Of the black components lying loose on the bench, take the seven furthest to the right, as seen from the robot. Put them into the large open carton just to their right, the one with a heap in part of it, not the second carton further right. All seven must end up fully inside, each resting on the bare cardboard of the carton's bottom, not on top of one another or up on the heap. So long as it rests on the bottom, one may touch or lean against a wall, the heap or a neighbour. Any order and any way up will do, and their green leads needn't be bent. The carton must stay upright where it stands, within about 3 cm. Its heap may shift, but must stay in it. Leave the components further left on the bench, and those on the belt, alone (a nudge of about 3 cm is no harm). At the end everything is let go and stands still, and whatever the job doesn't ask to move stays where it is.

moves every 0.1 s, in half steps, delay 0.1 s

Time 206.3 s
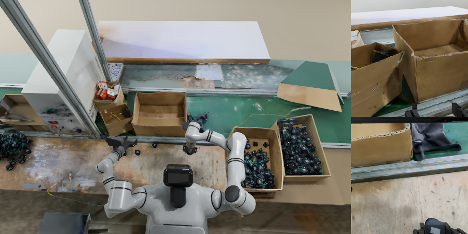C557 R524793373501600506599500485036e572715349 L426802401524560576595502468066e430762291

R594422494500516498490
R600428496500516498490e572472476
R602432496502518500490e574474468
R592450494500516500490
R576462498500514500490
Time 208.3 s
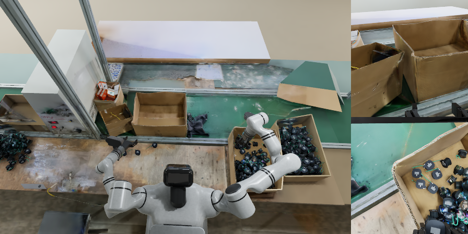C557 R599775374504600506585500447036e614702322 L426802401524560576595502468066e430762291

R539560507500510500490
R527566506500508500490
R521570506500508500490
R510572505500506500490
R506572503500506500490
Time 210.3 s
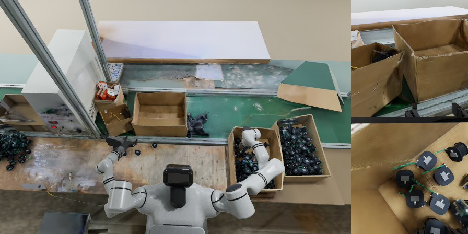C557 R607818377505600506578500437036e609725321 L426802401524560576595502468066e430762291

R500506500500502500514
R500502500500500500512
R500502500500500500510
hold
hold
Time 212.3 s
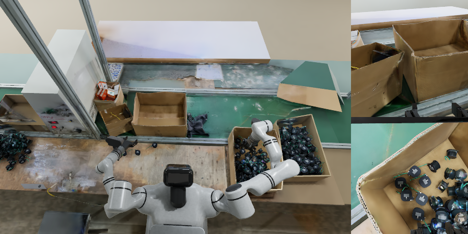C557 R611786374506600507579499438046e616709317 L426802401524560576595502468066e430762291

R511414491e505464494
R505436494
R502466496
R498486500
R496498498
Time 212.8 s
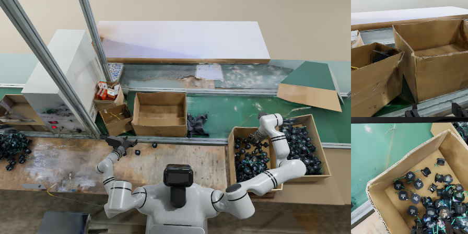C557 R613770372507600507579499438046e617701316 L426802401524560576595502468066e430762291

R496498500
R496498500
R496498500
hold
hold
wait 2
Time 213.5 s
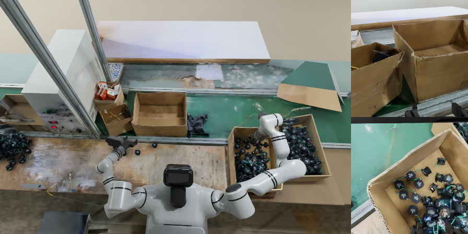C557 R613770372506600507579500439046e617701316 L426802401524560576595502468066e430762291

hold
hold
hold
hold
hold
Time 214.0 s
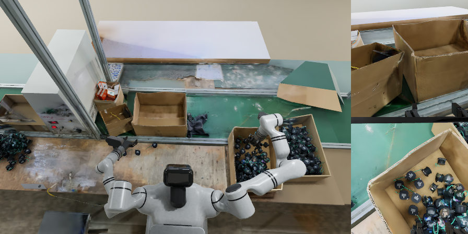C557 R613770372506600507579500439046e617701316 L426802401524560576595502468066e430762291

hold
hold
hold
hold
hold
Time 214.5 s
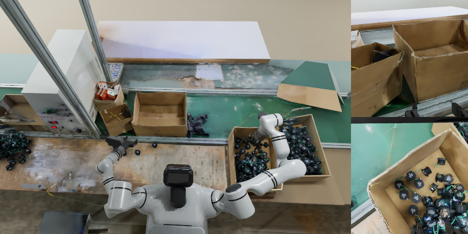C557 R613770372506600507579500439046e617701316 L426802401524560576595502468066e430762291

done
